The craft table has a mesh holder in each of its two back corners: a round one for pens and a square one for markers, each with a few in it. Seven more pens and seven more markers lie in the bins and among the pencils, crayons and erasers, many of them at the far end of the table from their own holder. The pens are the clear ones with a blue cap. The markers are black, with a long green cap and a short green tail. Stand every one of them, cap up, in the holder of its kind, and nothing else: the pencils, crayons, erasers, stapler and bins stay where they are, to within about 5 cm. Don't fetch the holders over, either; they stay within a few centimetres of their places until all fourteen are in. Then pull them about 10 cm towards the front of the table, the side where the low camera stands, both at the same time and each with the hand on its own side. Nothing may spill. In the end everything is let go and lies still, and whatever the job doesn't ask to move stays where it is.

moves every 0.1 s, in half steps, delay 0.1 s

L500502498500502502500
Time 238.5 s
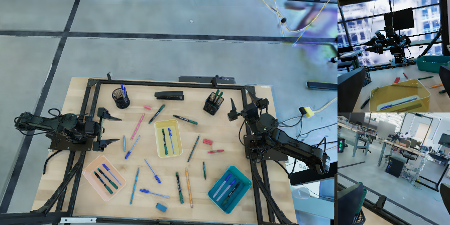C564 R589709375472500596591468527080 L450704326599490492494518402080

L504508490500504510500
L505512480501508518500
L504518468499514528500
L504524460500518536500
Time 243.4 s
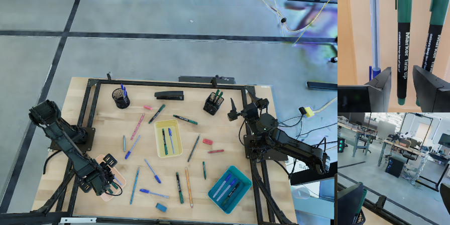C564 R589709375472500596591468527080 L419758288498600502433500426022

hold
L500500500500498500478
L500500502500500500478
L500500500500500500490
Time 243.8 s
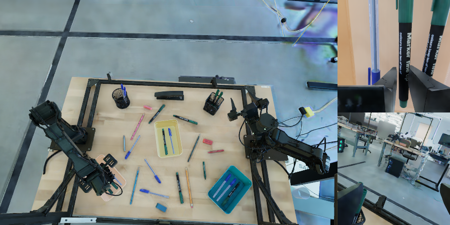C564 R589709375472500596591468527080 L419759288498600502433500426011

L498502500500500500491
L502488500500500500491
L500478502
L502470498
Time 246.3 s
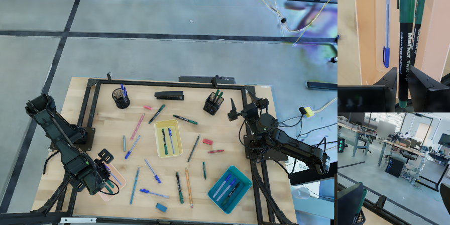C564 R589709375472500596591468527080 L421733287497600502433500426011

L567500487483484487491
L601498487477478479491
L632494496473472473491
L657486512472468465491
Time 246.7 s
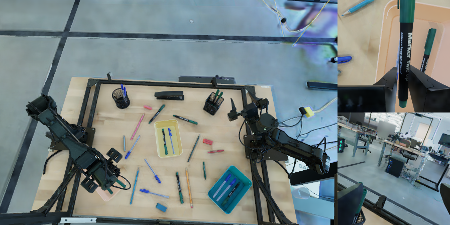C564 R589709375472500596591468527080 L436733285508599490442497418011

L674476536474464459491
L681466563478462455491
L679458589482462453491
L666452612486462451491
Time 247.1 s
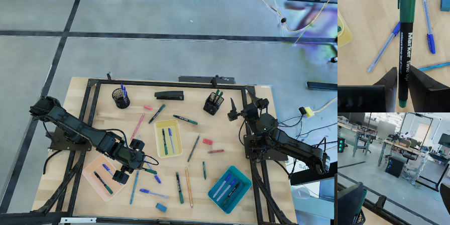C564 R589709375472500596591468527080 L471729293539590480463495407011

L642446625492464452491
L616448629498468458491
L588452618500474464491
L559462595501480474491
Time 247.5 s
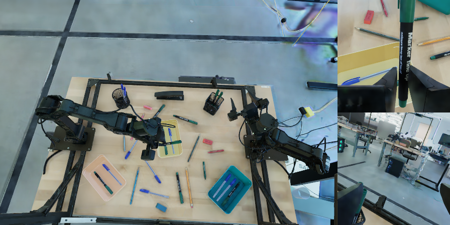C564 R589709375472500596591468527080 L498720317569572489485498401011

L533476560501488484491
L513492523502496494491
L502498504
hold
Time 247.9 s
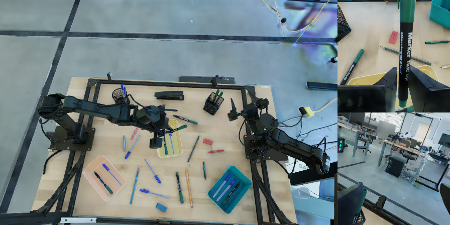C564 R589709375472500596591468527080 L505716328576565494492500400011

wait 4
R494498498500496500500
R476488493498486500500
R449478482494472500500
R423468472490460500500
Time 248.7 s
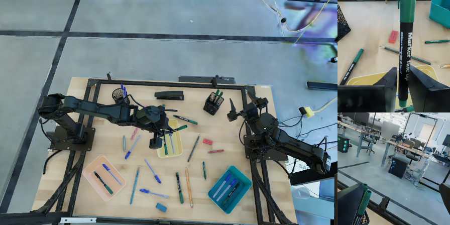C564 R586707375466501594589468533080 L505716328576565494492500400011

R402462459488450501500
R385460445484442501500
R372462430480436499500
R368466416478434499500
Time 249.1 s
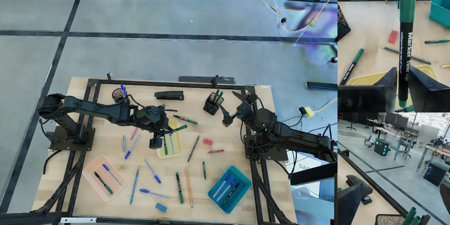C564 R565700366435510575571473565080 L505716328576565494492500400011

R369474404476434497500
R377480396474436493500
R391486393474442491500
R405494398476448491500
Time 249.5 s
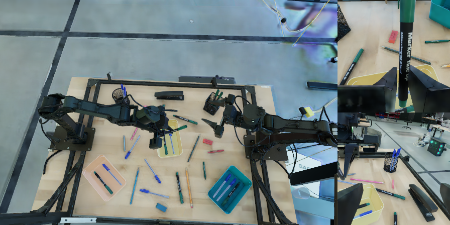C564 R539697346410524537534485593080 L505716328576565494492500400011

R426498409480456493500
R447500430484468493500
R470500457490482496500
R489500485496494498500
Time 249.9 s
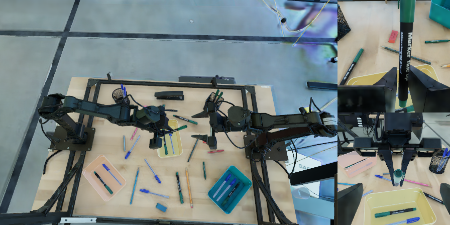C564 R525697329406532506506498600080 L505716328576565494492500400011

R498502496
hold
hold
hold
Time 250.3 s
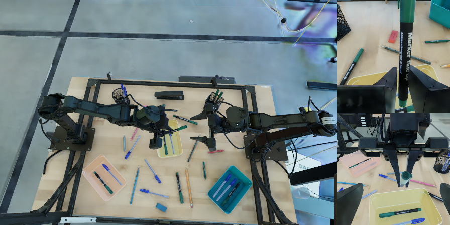C564 R525697329406533506505498600080 L505716328576565494492500400011

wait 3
R490504504500500500460
R482508509500500500460
R479510511500500500463
R478510507500498500482
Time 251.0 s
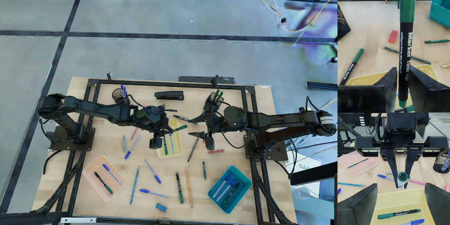C564 R522699330406533506506499600043 L505716328576565494492500400011

R476508505500498502493
R476508505
R476508503
R476506501
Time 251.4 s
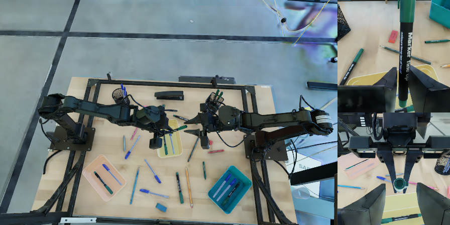C564 R518701331406532505505499600031 L505716328576565494492500400011

R486504501
R490502500500500500491
R488502501500502500491
R490502500500500500472
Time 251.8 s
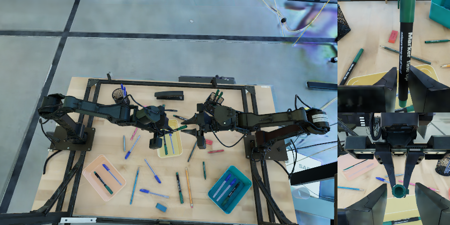C564 R515702331406533505505499600026 L505716328576565494492500400011

R496500500500500500477
R500500500500500500489
R500500500500500500490
R500500500500500500490
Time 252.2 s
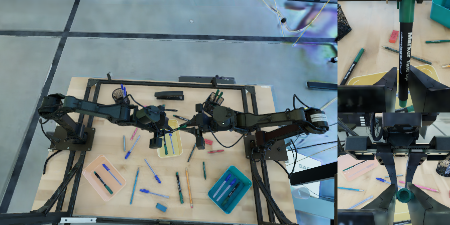C564 R514702331406533505505499600011 L505716328576565495493500400011

R500500500500500500490
L500500498500500500519
L500500498500500500519
L500500500500500500515
L500502502
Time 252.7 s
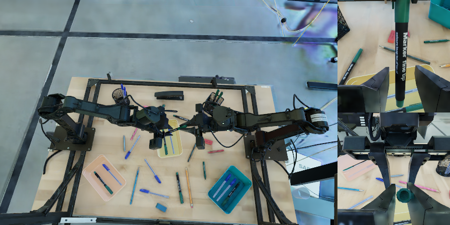C564 R514702331406533505505499600011 L505716327576565494492500400027

L500500502
hold
R506490500 L496490500
R510480500 L490482500
R512472499 L488474501
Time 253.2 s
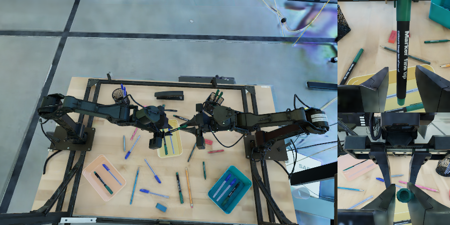C564 R515700331406533505505499600011 L504715327576565494492500400028

R512472499 L488474501
R512474499 L488472501
R512474499 L488474501
R508482500 L492484500
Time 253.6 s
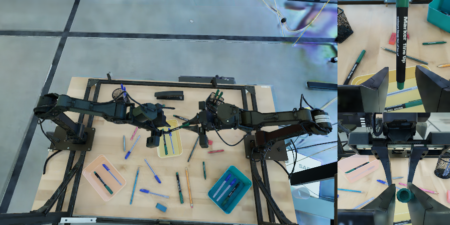C564 R517696331406533505505499600011 L502710328576565494492500400028

R504494500 L498494500
hold
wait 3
R500500506500502498490
R505502518500506494490
